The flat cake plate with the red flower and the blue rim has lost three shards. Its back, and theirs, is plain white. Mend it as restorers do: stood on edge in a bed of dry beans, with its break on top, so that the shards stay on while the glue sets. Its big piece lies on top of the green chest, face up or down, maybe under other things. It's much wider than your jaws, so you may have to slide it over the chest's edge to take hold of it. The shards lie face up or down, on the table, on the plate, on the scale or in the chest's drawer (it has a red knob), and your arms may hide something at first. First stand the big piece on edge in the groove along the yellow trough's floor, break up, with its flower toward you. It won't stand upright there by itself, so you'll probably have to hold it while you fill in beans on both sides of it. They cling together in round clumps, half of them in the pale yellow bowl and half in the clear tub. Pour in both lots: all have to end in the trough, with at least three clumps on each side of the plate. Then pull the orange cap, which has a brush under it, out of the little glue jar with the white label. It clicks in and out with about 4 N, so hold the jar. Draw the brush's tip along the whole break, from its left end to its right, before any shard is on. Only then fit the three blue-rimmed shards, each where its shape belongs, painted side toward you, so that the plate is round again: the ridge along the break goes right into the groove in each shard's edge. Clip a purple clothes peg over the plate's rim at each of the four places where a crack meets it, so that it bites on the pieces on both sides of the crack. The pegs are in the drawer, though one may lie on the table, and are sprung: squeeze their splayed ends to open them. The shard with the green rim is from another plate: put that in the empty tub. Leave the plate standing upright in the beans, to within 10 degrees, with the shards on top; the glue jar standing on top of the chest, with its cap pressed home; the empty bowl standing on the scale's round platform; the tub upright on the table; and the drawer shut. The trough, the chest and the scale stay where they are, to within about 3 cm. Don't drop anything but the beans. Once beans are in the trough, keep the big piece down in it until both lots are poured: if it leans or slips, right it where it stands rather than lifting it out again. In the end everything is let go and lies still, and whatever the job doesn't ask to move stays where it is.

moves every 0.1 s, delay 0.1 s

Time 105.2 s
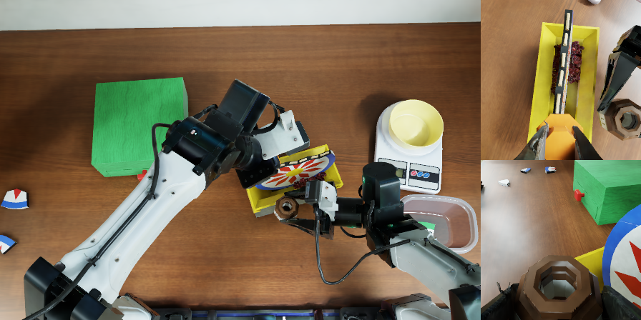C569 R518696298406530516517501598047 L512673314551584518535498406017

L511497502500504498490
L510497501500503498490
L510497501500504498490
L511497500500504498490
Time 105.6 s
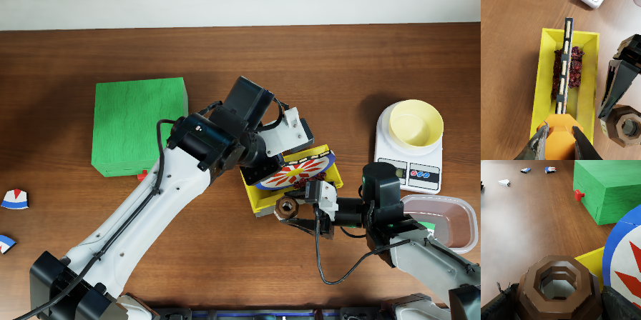C569 R518696298406530516517501598047 L514672315551584517534499406017

L510497500500504498490
L510497499500504498490
L511497500500504498490
L511497499500504498490
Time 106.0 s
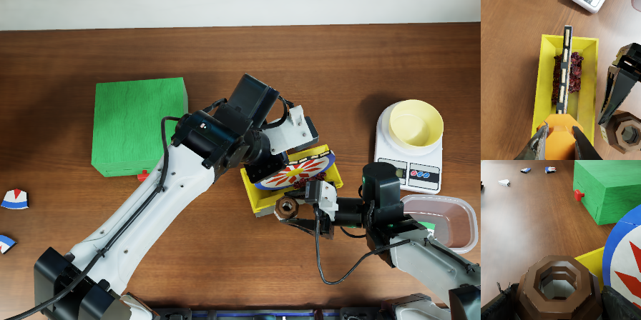C569 R518696298406530516517501598047 L516671316552584517533499406017

L511500499500504498490
L511501500499504498490
L510501501499504499490
L511500501499504499490
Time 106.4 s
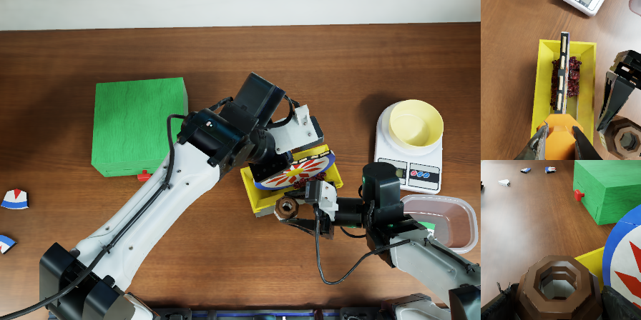C569 R518696298406530516517501598047 L518672317552584516532499405017

L511500500500504499490
L510501499499504499490
L510502500499504499490
L510502500499504499490
